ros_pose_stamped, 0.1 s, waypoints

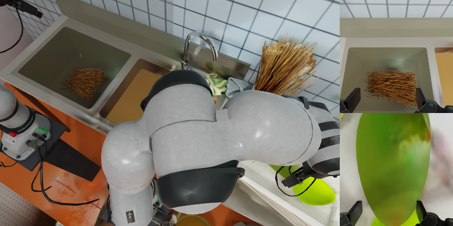R 290 -771 436, -13 3 -99, 84 -53 -13, 89. L 348 360 651, 48 -2 -88, -1 -100 2, 90. Camera -29 -447 1208, 39 21 -90, 47 -88 0
right_pose: {position: {x: 0.2903, y: -0.7714, z: 0.4362}, orientation: {x: -0.872, y: -0.484, z: 0.051, w: 0.045}}
right_gripper: {position: 0.0891}
left_pose: {position: {x: 0.3483, y: 0.3604, z: 0.6514}, orientation: {x: 0.969, y: -0.001, z: 0.247, w: 0.009}}
left_gripper: {position: 0.0896}

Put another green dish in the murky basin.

right_pose: {position: {x: 0.2917, y: -0.7778, z: 0.4342}, orientation: {x: -0.870, y: -0.488, z: 0.058, w: 0.046}}
right_gripper: {position: 0.0893}
